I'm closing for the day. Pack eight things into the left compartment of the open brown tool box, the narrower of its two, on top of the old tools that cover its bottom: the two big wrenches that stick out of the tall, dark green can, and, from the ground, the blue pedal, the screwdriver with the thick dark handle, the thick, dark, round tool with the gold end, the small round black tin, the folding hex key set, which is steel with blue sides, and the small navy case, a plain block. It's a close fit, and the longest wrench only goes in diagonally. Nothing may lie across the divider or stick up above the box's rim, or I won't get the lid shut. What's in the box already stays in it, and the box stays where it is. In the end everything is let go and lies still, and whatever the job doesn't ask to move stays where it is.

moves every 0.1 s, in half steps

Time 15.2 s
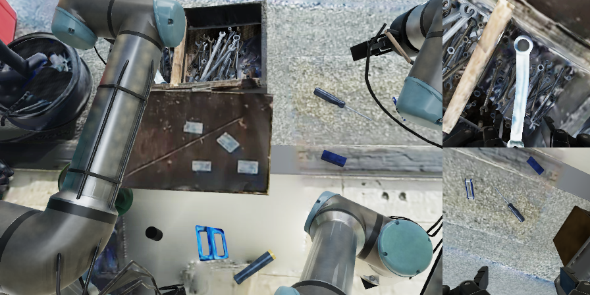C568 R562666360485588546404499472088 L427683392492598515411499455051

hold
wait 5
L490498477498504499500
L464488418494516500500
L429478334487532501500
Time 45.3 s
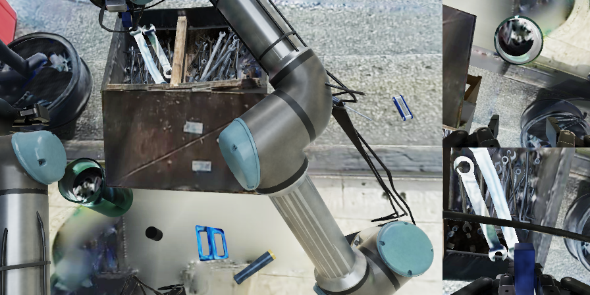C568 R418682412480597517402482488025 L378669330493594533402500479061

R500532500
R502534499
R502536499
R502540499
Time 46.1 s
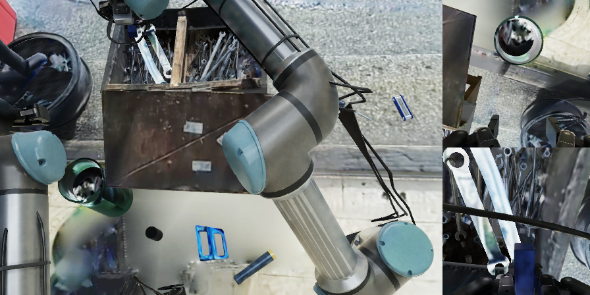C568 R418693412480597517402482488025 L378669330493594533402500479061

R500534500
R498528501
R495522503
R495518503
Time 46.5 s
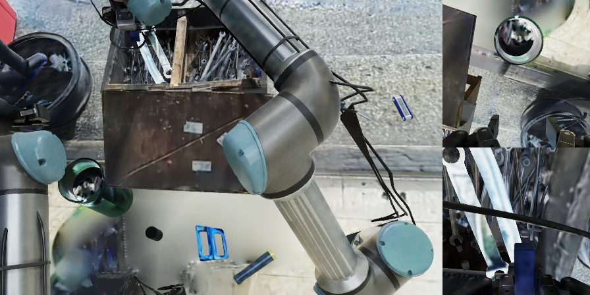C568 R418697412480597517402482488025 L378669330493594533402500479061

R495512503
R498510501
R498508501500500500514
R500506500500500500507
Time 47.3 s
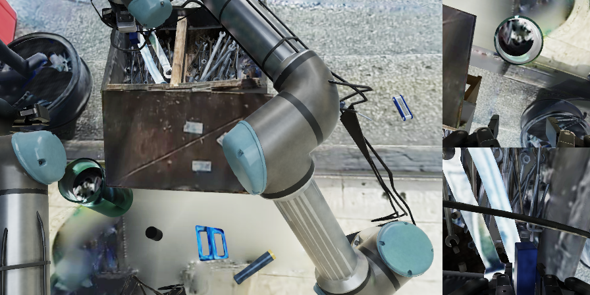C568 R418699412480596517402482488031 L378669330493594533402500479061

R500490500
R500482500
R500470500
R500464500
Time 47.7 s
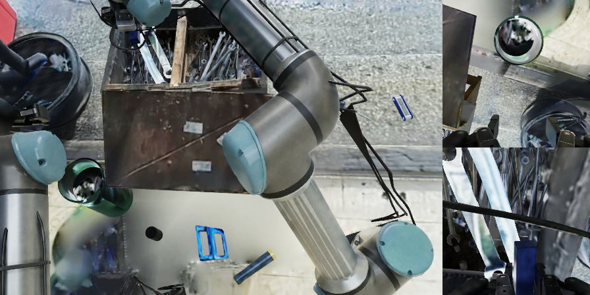C568 R418697412480596517402482488031 L378669330493594533402500479061

R500460500
R500458500
R500458500
R500456500
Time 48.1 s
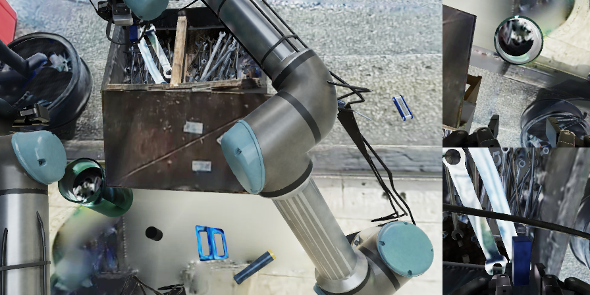C568 R417692412480596517402482488031 L378669330493594533402500479061

R500456500500500500508
R500456500500500500508
R501456498500500500521
R502456499500500500521
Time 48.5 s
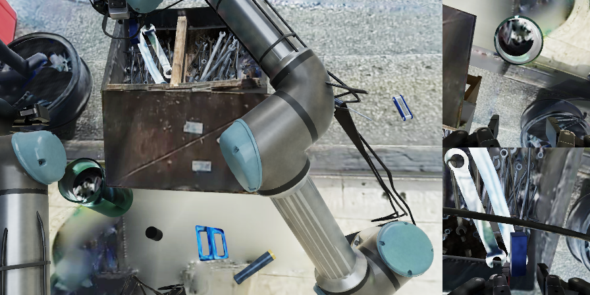C568 R417687412480596517402482488038 L378669330493594533402500479061

R502468499500500500515
R502478501500500500513
R500486500
R500492500
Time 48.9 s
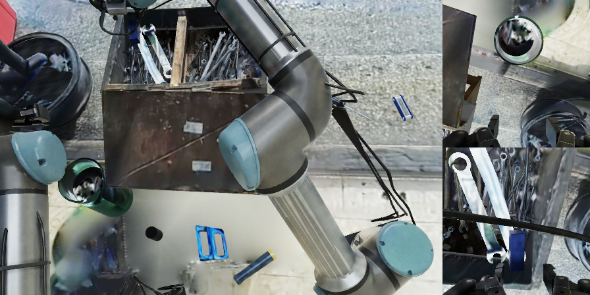C568 R418684412480596517402482488052 L378669330493594533402500479061

R500496500
hold
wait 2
R510496503
R534492511501498498500
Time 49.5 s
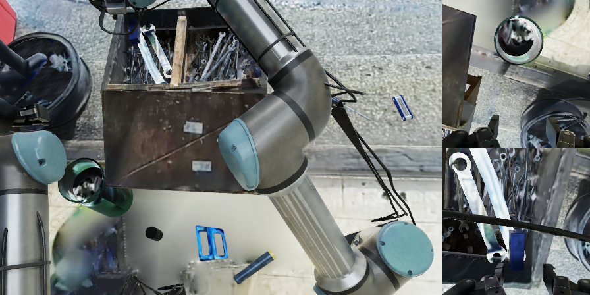C568 R418684412480597517402482488052 L378669330493594533402500479061

R572484524
R621472537502498494500
R669466543502496492500
R712464543503496490500
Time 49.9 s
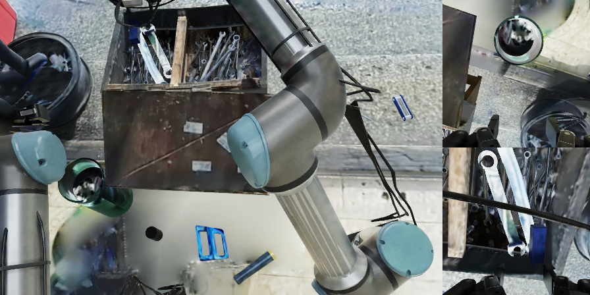C568 R430682416482597517402484487052 L378669330493594533402500479061

R752464535503496490500
R703472522502496492500
R724478506500496492500
R741486488501496490500
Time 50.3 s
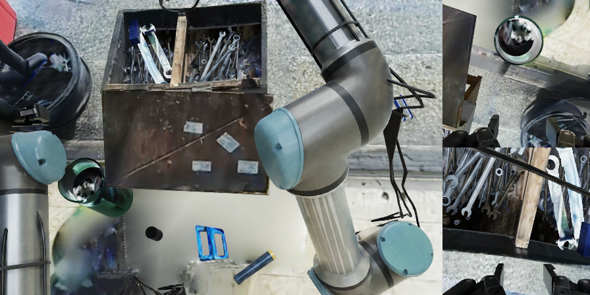C568 R457679419486597517402488485052 L378669330493594533402500479061

R772496467499494489500
R720500468500496492500
R727510447498496491500
R726520428498494491500
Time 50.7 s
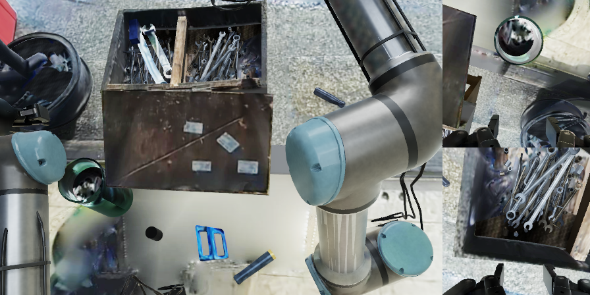C568 R486679416489598517402492483052 L378669330493594533402500479061

R733532410498494491500
R729540394498494491500
R711548387498494491500
R680550391498496493500
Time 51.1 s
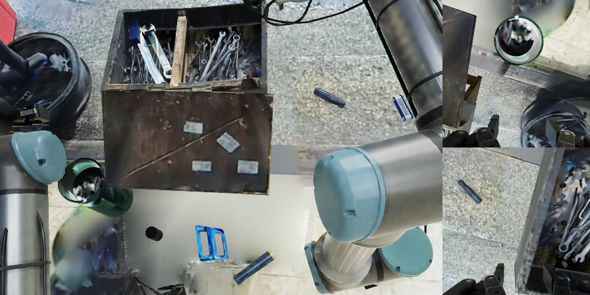C568 R513683404493599515402496481052 L378669330493594533402500479061

R644546404497496495500
R603536426
R565524451
R537514471
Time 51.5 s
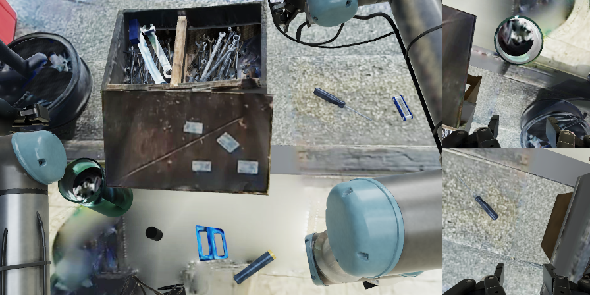C568 R527688395494599514402497480052 L378669330493594533402500479061

R519506484
R510502492
R505500497
hold
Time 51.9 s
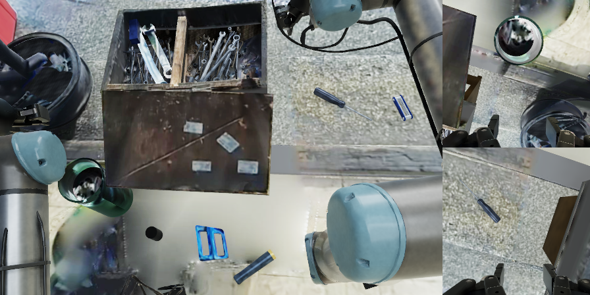C568 R528689393494599514402497479052 L378669330493594533402500479061

hold
R514508504
R548534515
R603576526499498498500
R663622532
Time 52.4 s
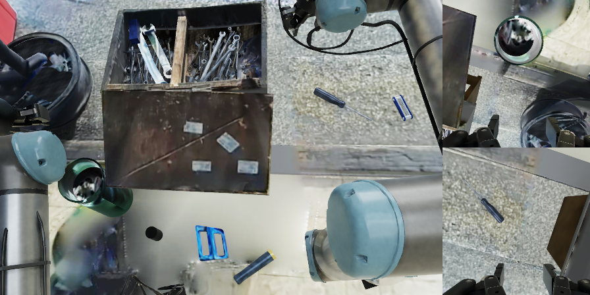C568 R534693395494599514402497479052 L378669330493594533402500479061

R725668525
R690644516
R721668495499496498500
R663624488
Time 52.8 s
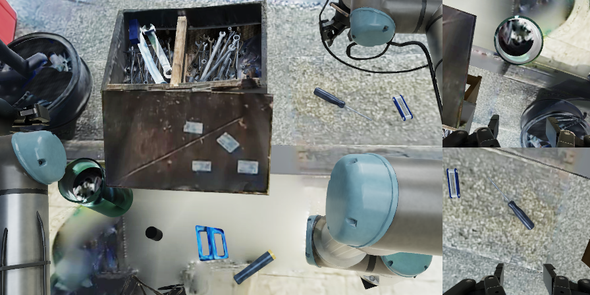C568 R558711397495599513402498478052 L378669330493594533402500479061

R696652464
R719674434499496498500
R680644441
R689656412
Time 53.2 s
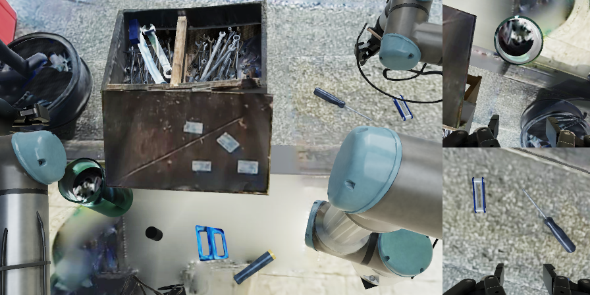C568 R582729392496599513403499477052 L378669330493594533402500479061

R680656393
R638622409
R626618399501498498500
R603602403
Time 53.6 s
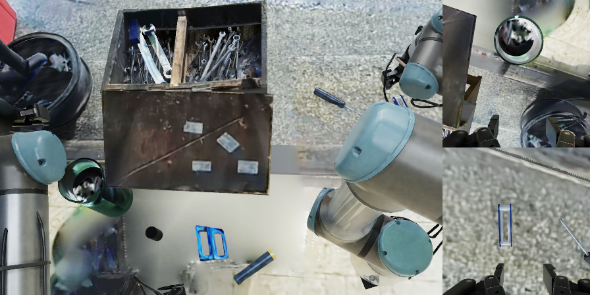C568 R601745381496599513403500476052 L378669330493594533402500479061

R580582418
R553558440
R531534463
R515518481
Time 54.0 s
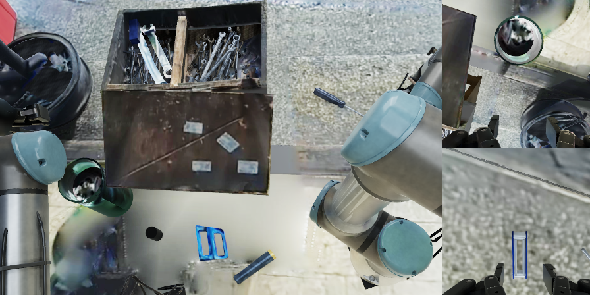C568 R609753373497599513403500476052 L378669330493594533402500479061

R506508491
R503504497
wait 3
R499512502
R501522504
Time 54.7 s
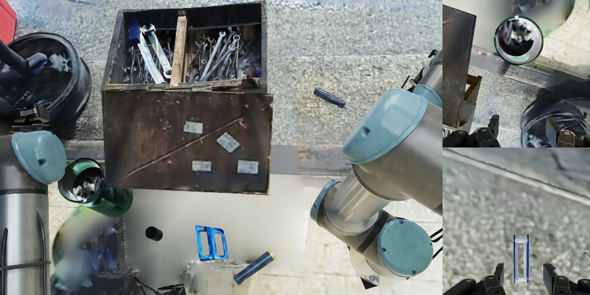C568 R609754372497599513403500475052 L378669330493594533402500479061

R500532506
R500538506
R500540508
R498540508
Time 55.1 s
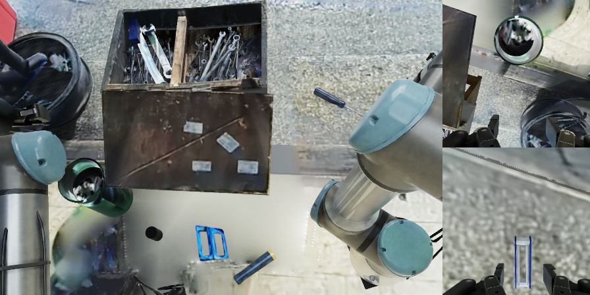C568 R610759373497599513403500476052 L378669330493594533402500479061

R498534506
R498532506
R497530505
R497524503
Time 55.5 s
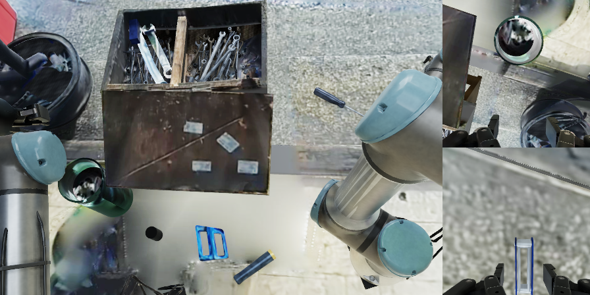C568 R610763373497599513403500476052 L378669330493594533402500479061

R497524503
R497522503
R497518503500498500460
R497514503500498500460
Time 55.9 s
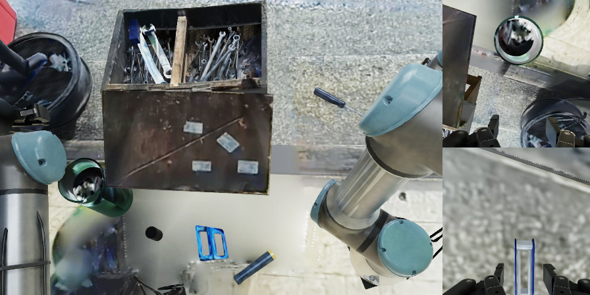C568 R610765374497599513403500476052 L378669330493594533402500479061

R498508501500500500460
R498506501
R498502501500500500461
R498502501500500500475
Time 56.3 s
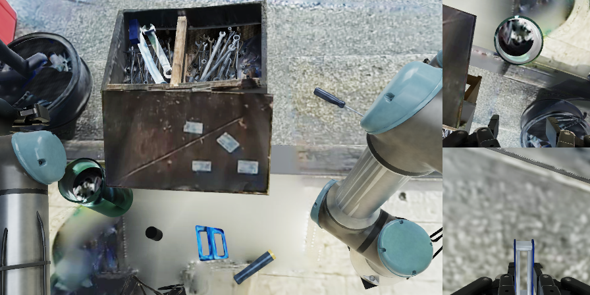C568 R610766374497599513403500475025 L378669330493594533402500479061

R498502499500500500476
R498502499500500500476
R498494499
R498486499
R498478499
R498470499
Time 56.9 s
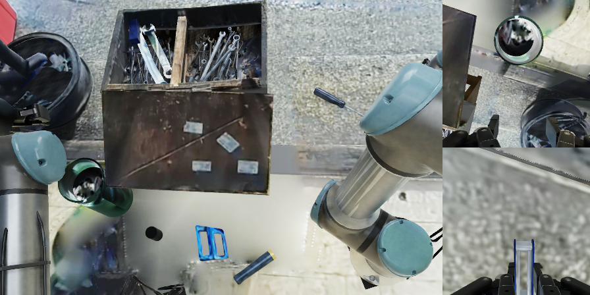C568 R609765374497599513403500475025 L378669330493594533402500479061

R501464502
R501464502
R501470502
R499478502
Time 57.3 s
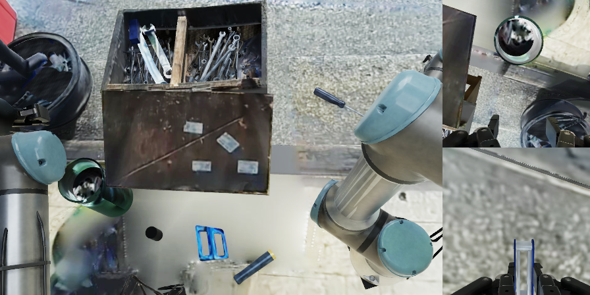C568 R609761374497599513403500475025 L378669330493594533402500479061

R499486502
R499492502
R499494502
R501496502
R501496502
R501496502
R501496502
R499496502
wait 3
